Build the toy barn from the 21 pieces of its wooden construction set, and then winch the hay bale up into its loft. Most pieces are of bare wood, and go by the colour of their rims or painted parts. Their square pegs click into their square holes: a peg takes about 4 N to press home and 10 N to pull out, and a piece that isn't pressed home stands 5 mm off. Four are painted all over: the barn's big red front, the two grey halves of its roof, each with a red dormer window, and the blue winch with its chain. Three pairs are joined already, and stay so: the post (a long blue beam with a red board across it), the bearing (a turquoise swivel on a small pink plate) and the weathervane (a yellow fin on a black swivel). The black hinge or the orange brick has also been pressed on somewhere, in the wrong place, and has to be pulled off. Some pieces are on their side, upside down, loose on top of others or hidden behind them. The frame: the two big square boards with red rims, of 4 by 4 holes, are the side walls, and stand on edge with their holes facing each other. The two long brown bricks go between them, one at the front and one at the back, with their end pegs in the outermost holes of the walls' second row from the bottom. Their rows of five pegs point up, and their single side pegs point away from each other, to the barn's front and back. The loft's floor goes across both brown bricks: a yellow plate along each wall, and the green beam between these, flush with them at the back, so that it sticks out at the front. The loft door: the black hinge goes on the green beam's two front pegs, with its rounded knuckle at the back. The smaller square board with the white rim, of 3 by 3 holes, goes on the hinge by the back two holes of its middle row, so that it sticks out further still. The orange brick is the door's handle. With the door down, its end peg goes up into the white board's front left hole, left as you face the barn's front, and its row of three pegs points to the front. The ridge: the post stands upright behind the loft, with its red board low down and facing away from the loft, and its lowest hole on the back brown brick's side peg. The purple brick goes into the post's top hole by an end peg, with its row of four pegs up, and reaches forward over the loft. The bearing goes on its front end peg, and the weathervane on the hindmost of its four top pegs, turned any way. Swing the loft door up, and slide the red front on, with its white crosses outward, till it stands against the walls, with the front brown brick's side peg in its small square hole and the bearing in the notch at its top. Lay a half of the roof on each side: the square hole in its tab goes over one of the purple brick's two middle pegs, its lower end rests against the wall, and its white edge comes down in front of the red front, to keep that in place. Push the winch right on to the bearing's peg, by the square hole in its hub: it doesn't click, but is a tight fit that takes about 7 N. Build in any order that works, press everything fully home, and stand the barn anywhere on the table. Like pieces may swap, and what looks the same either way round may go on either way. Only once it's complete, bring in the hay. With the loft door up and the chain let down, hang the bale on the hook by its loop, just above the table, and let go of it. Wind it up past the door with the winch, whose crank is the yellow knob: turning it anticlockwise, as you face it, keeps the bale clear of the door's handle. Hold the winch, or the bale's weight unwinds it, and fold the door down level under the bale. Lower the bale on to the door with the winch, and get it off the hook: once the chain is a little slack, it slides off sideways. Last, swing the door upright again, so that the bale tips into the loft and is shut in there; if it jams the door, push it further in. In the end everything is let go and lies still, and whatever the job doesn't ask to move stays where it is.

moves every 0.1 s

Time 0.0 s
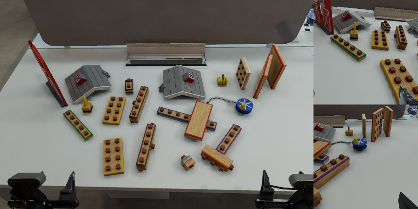C550 R575645313501518598600502498088 L430648315511519598599488491088

L508497507499501500460
L516494514498502500460
L523488520500502500471
L526484524502501500490
L521486520
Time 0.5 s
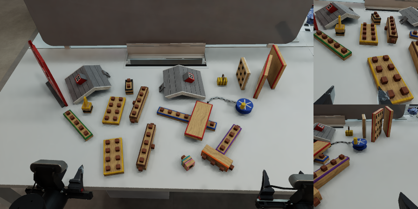C550 R575645313501518598600502498088 L440649322516527595599490486045

L523490518504500499500
L528496517503501500500
L530498516502501500500
L530499513503500499500
L531503510503500499500
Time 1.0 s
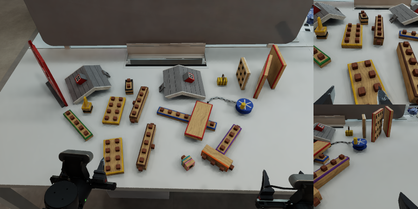C550 R575645313501518598600502498088 L454652327518529594598493483044

L530504508503500500500
L530506505504500499500
L530509501504500499500
L528510500503500499500
L526510498503500499500
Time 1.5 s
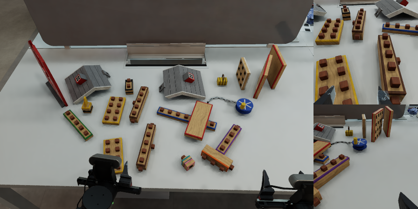C550 R575645313501518598600502498088 L469659328521528594598497479044

L523512496503500499500
L519511496503500499500
L515508497503499498500
L508502499503499498500
L505502500
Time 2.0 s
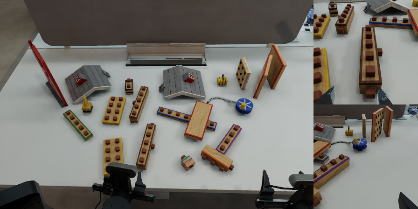C550 R575645313501518598600502498088 L477664326522526594597498477044

L506504500
L506506500501499500500
L505505500
L503504500
L503503500501500499500
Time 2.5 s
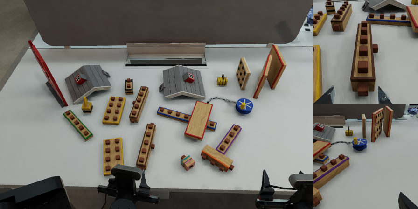C550 R575645313501518598600502498088 L480668325522525594597499477044

L504503500
L505503500
L503502500
hold
L498499501
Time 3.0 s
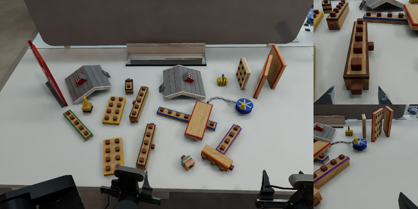C550 R575645313501518598600502498088 L482669325523525594597498477044

L498498500
L498499500
hold
hold
hold
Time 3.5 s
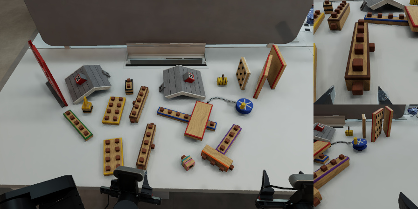C550 R575645313501518598600502498088 L482669325523524594597498477044

hold
L502502510501500501500
L503503517
L504504518
L504502510
L504502509
